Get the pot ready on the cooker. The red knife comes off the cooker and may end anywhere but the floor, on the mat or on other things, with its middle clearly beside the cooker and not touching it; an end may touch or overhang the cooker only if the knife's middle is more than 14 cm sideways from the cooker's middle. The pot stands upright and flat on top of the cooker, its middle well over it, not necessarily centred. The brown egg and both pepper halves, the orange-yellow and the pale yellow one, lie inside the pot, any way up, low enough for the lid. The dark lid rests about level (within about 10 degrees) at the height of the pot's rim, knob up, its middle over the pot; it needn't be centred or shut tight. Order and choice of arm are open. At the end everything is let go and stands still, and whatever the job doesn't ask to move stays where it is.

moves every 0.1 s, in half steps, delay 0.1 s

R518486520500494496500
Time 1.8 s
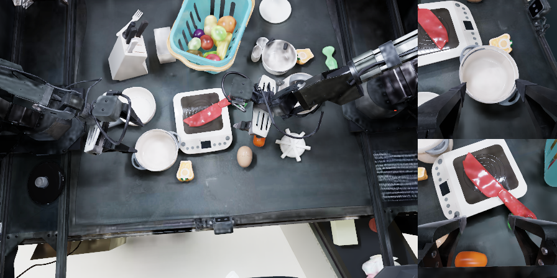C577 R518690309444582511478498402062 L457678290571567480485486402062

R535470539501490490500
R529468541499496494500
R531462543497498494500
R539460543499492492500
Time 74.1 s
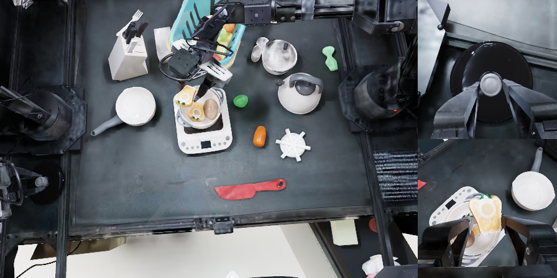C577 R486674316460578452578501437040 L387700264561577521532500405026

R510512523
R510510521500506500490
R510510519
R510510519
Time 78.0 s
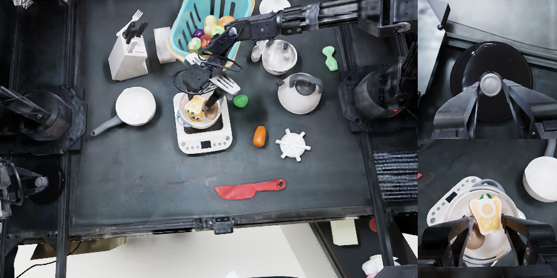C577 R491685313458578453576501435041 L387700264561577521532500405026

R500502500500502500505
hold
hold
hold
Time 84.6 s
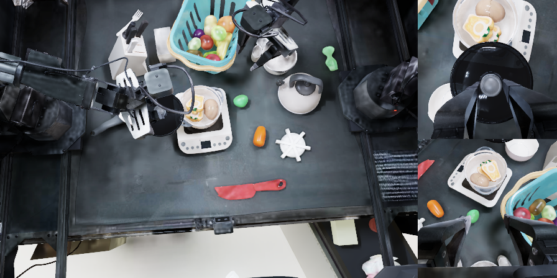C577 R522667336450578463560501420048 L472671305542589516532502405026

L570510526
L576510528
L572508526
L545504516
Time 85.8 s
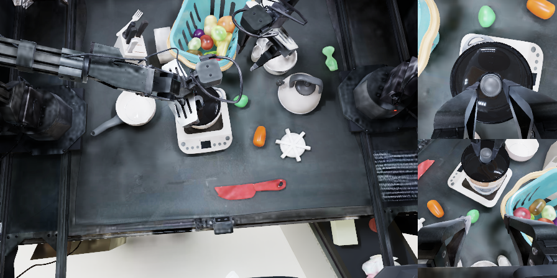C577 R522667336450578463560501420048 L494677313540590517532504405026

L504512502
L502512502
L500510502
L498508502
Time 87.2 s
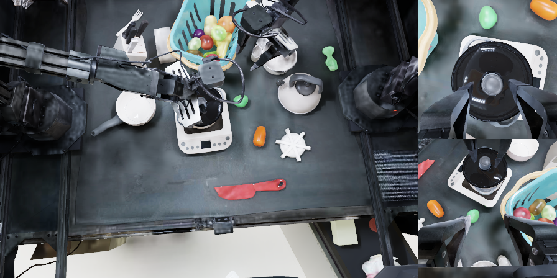C577 R522667336450578463560501420048 L496680314540590518533504406044

L500496498
L502496496
L500498496
hold
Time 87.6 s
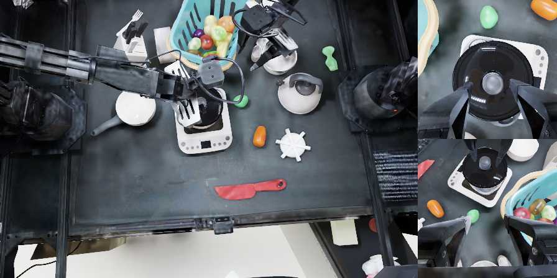C577 R522667336450578463560501420048 L495680314540590518533505406045

hold
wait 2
L494476500
L488454499
L472448498
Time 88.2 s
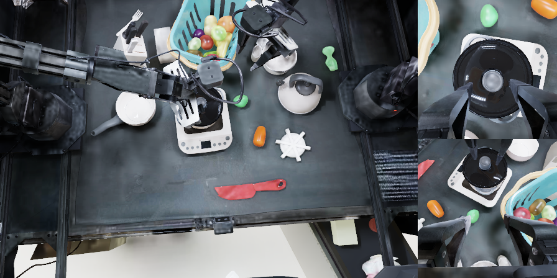C577 R522667336450578463560501420048 L494678314539590519533505406045

L464458497
L458472497
L460486497
L468494497
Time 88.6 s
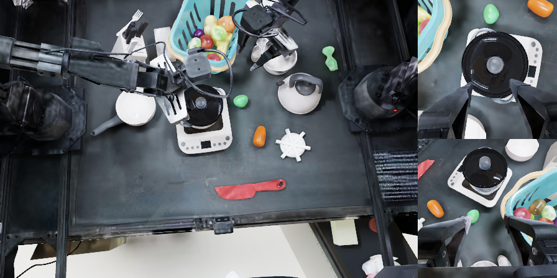C577 R522667336450578463560501420048 L488670314541589519533504406045

L474500496
L478500496
L478502498
L480504498
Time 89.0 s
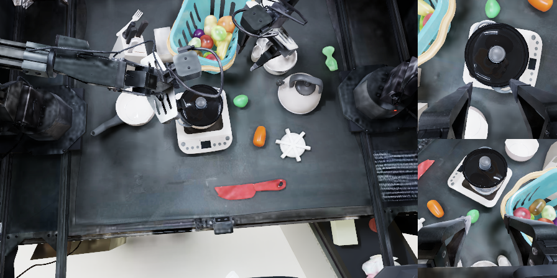C577 R522667336450578463560501420048 L485668314541589519533504406045

L480504498
L482504499
L486506499
L490508497
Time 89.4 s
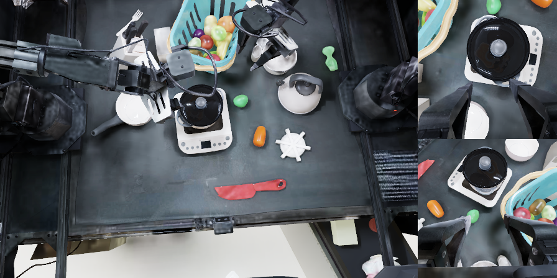C577 R522667336450578463560501420048 L481667314541589519533504406045

L494510500
L496508498
L496510498
L498510498
L498508500
L500508500
L500506500
L500504500
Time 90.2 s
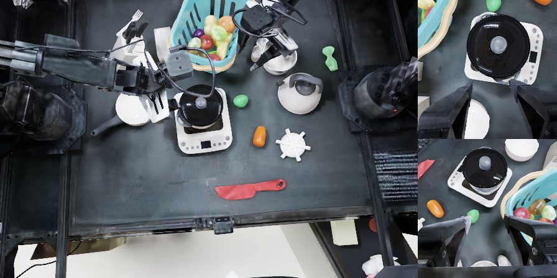C577 R522667336450578463560501420048 L481667313541589518533505406045

hold
hold
hold
hold
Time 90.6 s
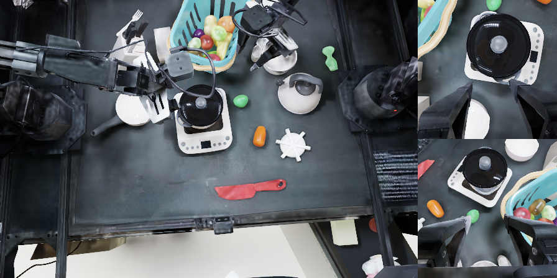C577 R522667336450578463560501420048 L481668313540590519533505406045

hold
hold
hold
hold
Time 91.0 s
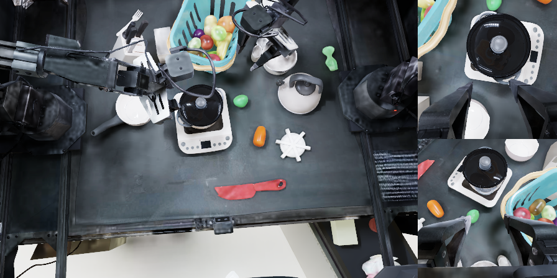C577 R522667336450578463560501420048 L481668313540590519533505406045

hold
hold
hold
hold
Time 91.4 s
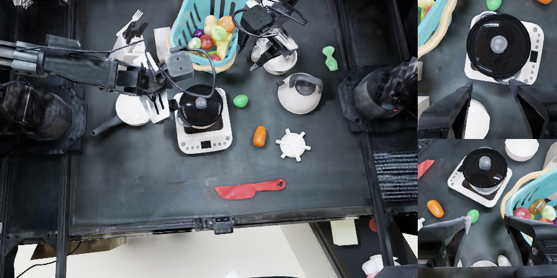C577 R522667336450578463560501420048 L481668313540590519533505406045

done
